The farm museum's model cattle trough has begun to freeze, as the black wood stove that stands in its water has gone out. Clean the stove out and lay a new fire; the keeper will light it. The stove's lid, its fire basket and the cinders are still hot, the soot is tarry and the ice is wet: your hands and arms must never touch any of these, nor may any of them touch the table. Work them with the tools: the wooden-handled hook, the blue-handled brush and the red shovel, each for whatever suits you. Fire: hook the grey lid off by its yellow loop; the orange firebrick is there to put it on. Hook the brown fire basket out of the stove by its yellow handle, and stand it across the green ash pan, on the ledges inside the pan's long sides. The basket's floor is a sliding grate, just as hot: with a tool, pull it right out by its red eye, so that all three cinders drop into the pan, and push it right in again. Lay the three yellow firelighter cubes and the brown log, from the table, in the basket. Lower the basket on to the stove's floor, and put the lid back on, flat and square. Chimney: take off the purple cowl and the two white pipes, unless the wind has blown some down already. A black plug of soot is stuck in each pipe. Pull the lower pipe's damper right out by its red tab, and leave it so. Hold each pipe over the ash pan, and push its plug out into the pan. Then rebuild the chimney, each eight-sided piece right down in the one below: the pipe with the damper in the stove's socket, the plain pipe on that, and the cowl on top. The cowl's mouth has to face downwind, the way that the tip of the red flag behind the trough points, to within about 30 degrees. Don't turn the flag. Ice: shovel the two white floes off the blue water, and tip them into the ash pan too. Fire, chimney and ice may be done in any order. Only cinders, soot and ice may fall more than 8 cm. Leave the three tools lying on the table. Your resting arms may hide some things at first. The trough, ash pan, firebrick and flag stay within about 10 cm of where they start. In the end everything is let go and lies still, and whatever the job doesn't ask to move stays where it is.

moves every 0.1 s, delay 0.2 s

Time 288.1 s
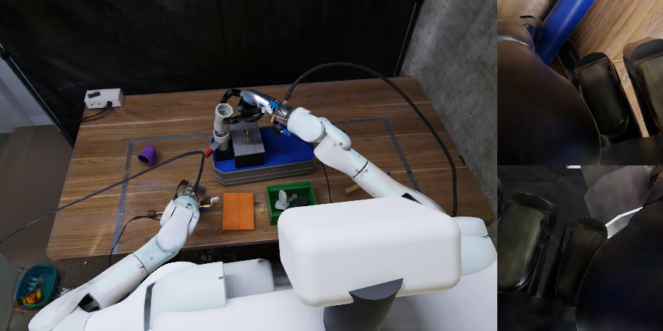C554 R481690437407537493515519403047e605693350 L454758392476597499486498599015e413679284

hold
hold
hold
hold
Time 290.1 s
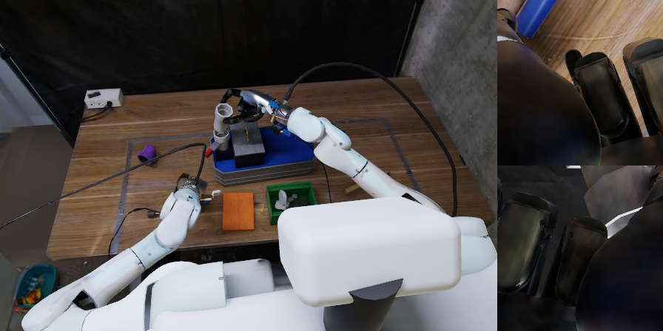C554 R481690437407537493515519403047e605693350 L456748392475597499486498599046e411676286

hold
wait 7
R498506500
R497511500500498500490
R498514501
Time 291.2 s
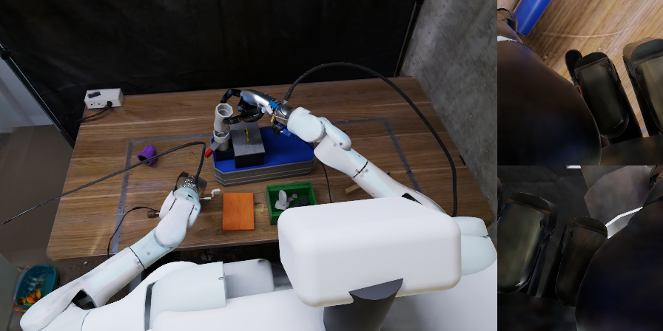C554 R481691437407537493516520403047e605693350 L456747392475597499486497599046e410676286

R499514501
R504508497
R508505493
R503503498496500496490
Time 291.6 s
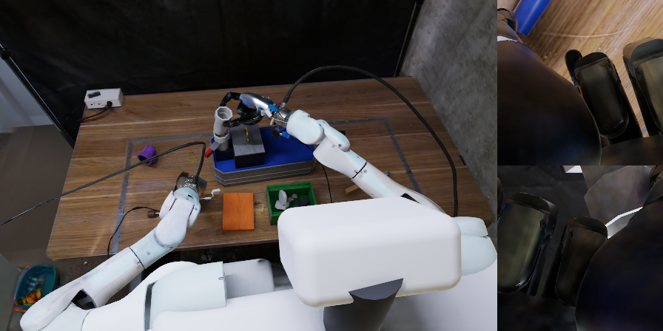C554 R481695437408537491517519403047e605693350 L456747392475597499486497599046e410676286

R497502504494500492490
R492497506494500491490
R491498506493500491490
R490498506493500491490
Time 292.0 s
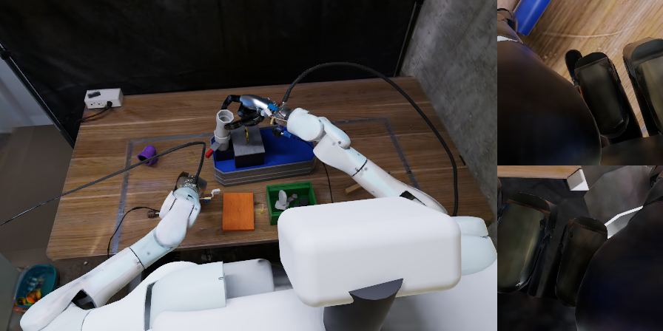C554 R481696438412546488518509402047e603689355 L456747392475597499486497599046e410676286

R490497507494500490490
R493496504497500494490
R496498503
R498505501
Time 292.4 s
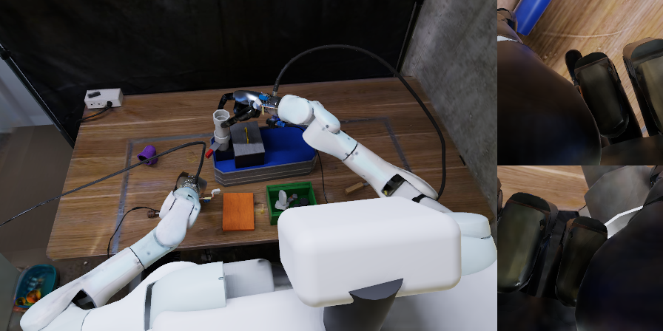C554 R478696439417554485519500402047e599685360 L456747392475597499486497599046e410676286

R499507500
R499508500
R499509500
R499509500
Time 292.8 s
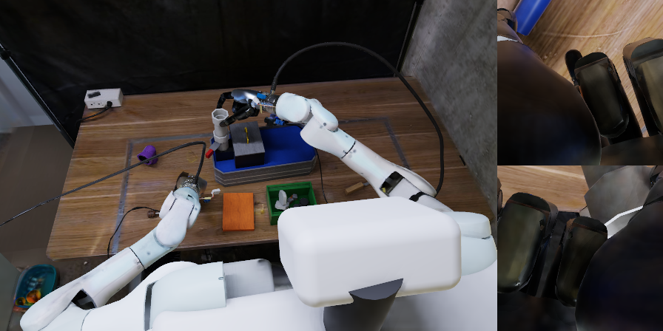C554 R478697440417554485519501402047e598684361 L456747392475597499486497599046e410676286

R499505500
R499502500
hold
hold
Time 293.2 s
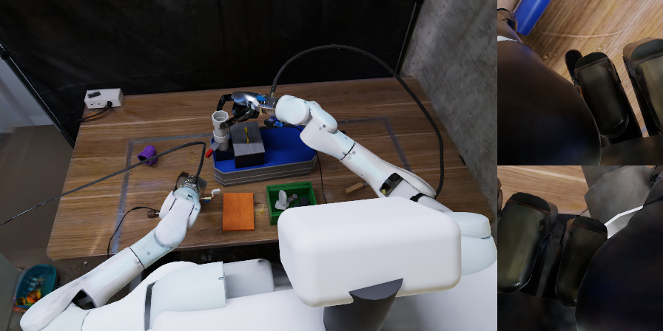C554 R478699440417554484519500402047e598685361 L456747392475597499486497599046e410676286

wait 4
R500501500500500500532
R500500500500500500532
R500500500500500500523
hold
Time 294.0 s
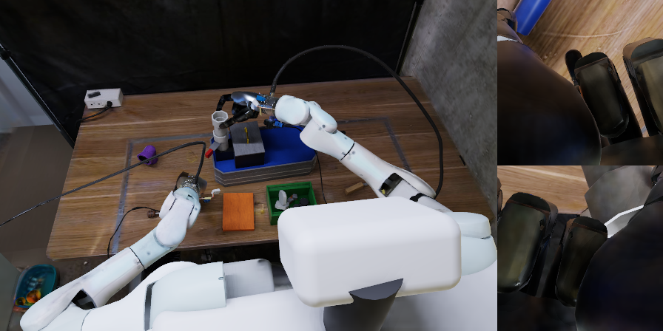C554 R478699440417554485519500402071e598685361 L456747392475597499486497599046e410676286

hold
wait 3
R508490501 L493493510501494498500
R516480503 L486485521502488496500
R526477504500501499500 L481481528503485496525
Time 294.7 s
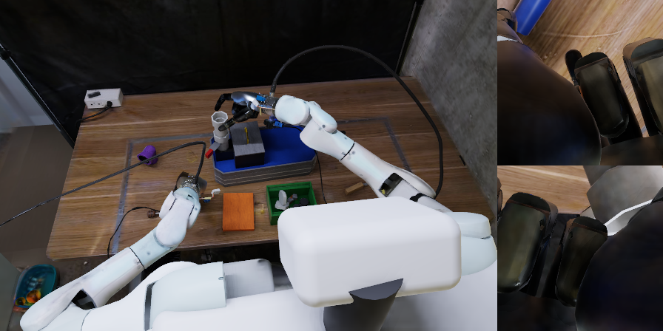C554 R479698439418554484519500402072e600684361 L454746394477597498481497598046e411677287

R532480504501501498500 L480482529504485496525
R535487500501501497500 L480485529504485495511
R537491499501502497500 L479487529503485495500
R537495497501502496500 L478487529503485496500
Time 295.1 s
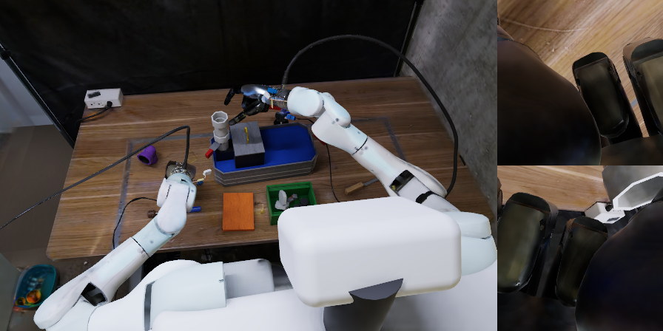C554 R489691440419557485518500402072e606682361 L447740404483598498463495593069e414682292

R537497496500502496500 L477488529504486496500
R537497495500502496500 L478491528503485496500
R538498495501502496500 L476492527503483495500
R538499495501501496500 L478493528504484495500
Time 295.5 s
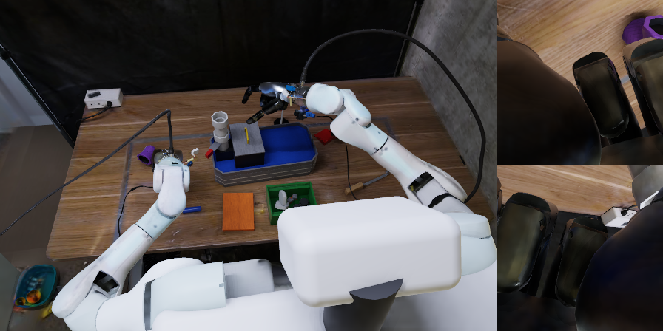C554 R505689438422561488516500401072e617680357 L436735416489599500441494580069e419686300

R538501494500501496500 L477494528503485496500
R538501494500502496500 L477496527502485495500
R537502494500502496500 L475496527503485495500
R537503494500502496500 L474498527503486496500e509497527
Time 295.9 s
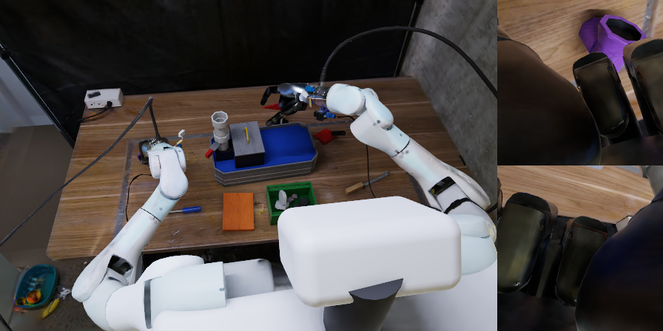C554 R518689436425565489514500401072e626678353 L428733425495600502426495567069e424689309

R537503494500502495500 L475500526503486496500e510495529
R537504493501501495500 L474501526503485496500
R537504493501501496500 L475504526503485496500
R538505494500502496500 L474508524502486496500
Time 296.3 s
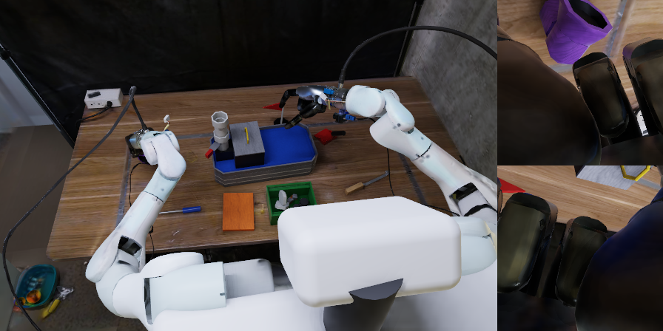C554 R531690433429570491513500401072e635674346 L417733435500600506413497550069e429688320

R538505495500502495500 L474510522502488496500
R537506495500502495500 L483505513501493498500
R537506494500502496500 L494501504
R535506495500501496500e519483478
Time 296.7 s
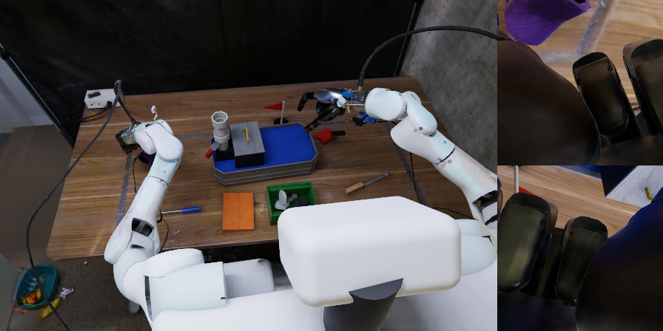C554 R547692431433574493510500401072e644669337 L407736443503600509407500536069e434688328

R530505496500501496500e515486482 L502501500
R525505498500502497500
R514503498
R512503498500500499500
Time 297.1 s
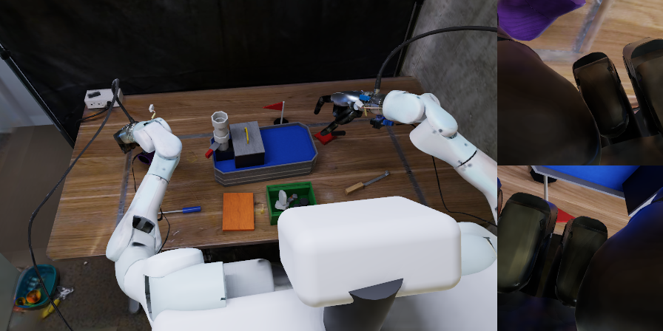C554 R558693430436577495509500400072e649665331 L408736443504600509407500535069e435687329

R512502498500500498500
R513502500e500505494
R510501499e499508495
R507500499
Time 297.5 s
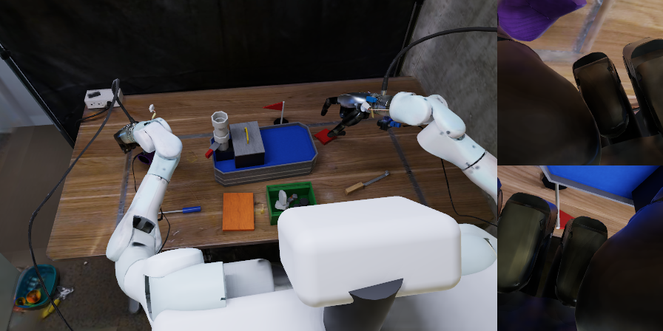C554 R562694429438578495509500400072e650664328 L408736443504600509407500536069e435687329

R508501499500501499500 Le504504499
R508501499 Le505504499
R508501499 L500502499
R505500500e499505498 L498502499
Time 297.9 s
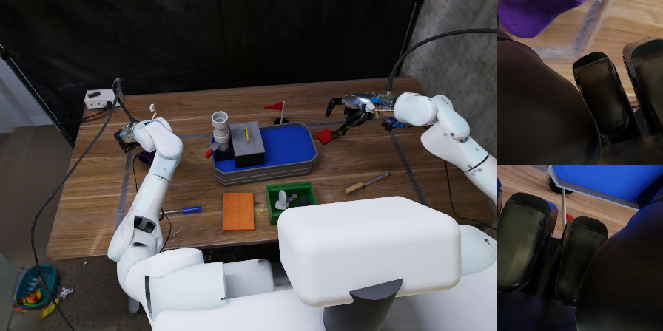C554 R564694429438578495508500400072e650666327 L408736444503600509407500536069e436688329

R503501500e498506500
hold
hold
hold
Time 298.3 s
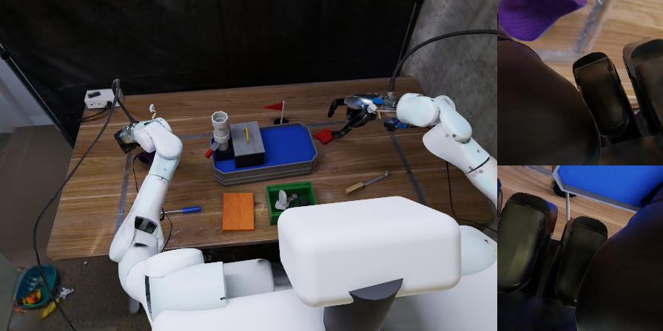C554 R566695429438578495508500400072e650667326 L408736443504600509407500536070e437689329

hold
L500509501
L501518502
L501522500500499500491
L501520500500499500491
L500518500
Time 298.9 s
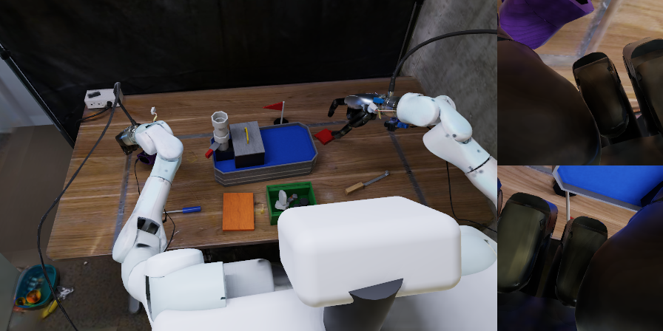C554 R566695429438578495508500400072e650667326 L408743444503599510406500535066e439690329

L500515501
L500510500
L500504500500500500460
L499500500500500500460
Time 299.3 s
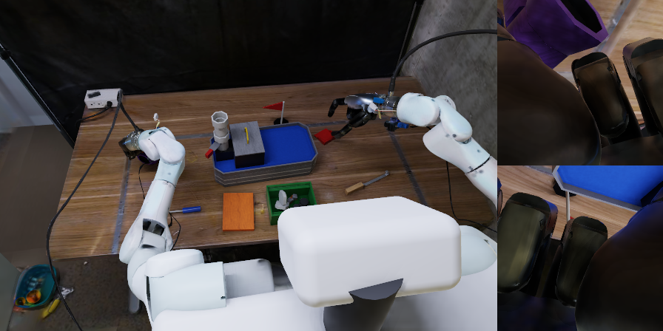C554 R566695429438578495508500400072e650667326 L408747445503599510406500535064e441691330

L499500500500500500466
L500500500500500500466
L500499500500500500466
L500495500
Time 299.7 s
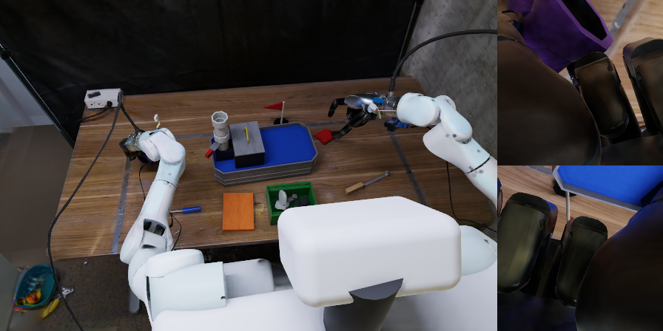C554 R566695429438578495508500400072e650667326 L408748445503599510406500535037e441691330

L499491500
L498486500
L498482501
L499488502
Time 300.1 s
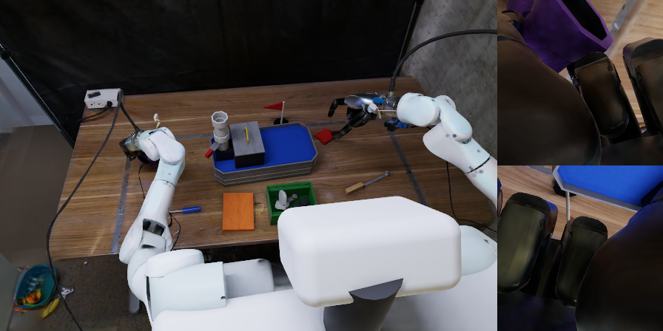C554 R566695429438578495508500400072e650667326 L408746444504600509406501535037e440691330

L499494502
L499497501
L499498501
L499498501
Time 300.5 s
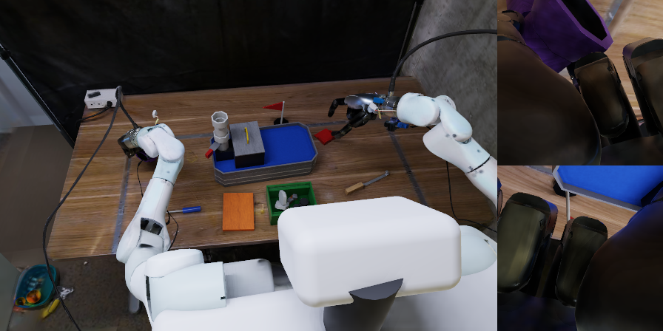C554 R566695429438578495508500400073e650667326 L408743444504599510406500535037e438690329

L499498501
L499498501
L499498500
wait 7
L507481500502504499490
L514463500504508497490
L519449502507512497490
L522446502508514497490
L525446500508515498490
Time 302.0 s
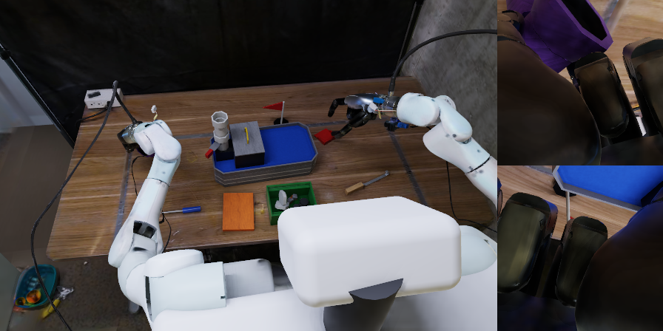C554 R566695429438578495508500400073e650667326 L413731444508599513410501544037e434689325

L526447499508516498490
L528450498507517499490
L528451497507517500490
L532453496507517500490
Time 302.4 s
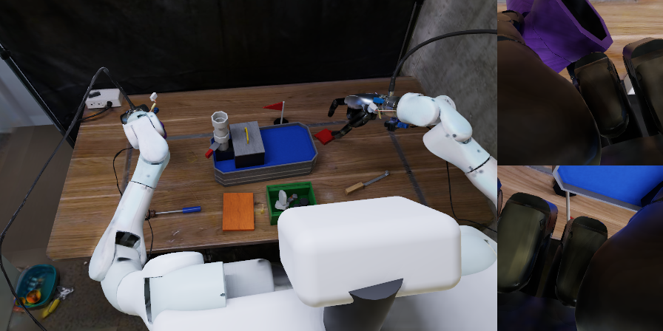C554 R566695429438578495508500400073e650667326 L425711444515597520423499564037e426687319

L534454495507517500490
L537456494506517501490e487488496
L539458494506517502490e488486500
L536464495505515503490
